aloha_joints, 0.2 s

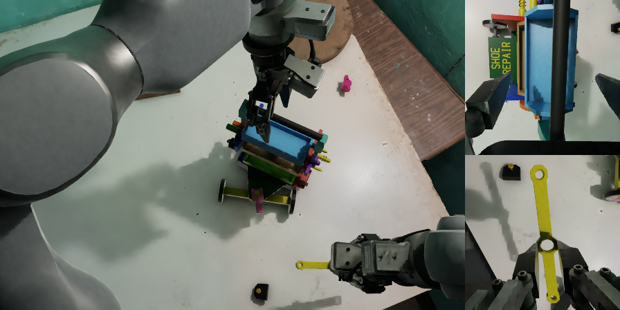R joints 75 62 -119 135 89 -23 -5, 265 -44 126, 3 30 -95, 100 6 5, 22. L joints 117 75 -72 -71 -64 5 79, 488 84 243, -27 -17 -95, -91 37 19, 84. Camera 183 140 922, 33 2 -94, 6 -100 0
[2.050, 1.304, -1.258, -1.237, -1.122, 0.094, 1.373, 0.95, 1.301, 1.083, -2.078, 2.363, 1.548, -0.394, -0.082, 0.25]

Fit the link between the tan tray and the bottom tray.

[2.050, 1.304, -1.258, -1.237, -1.122, 0.094, 1.373, 0.95, 1.367, 0.911, -2.192, 2.355, 1.421, -0.274, -0.151, 0.00]
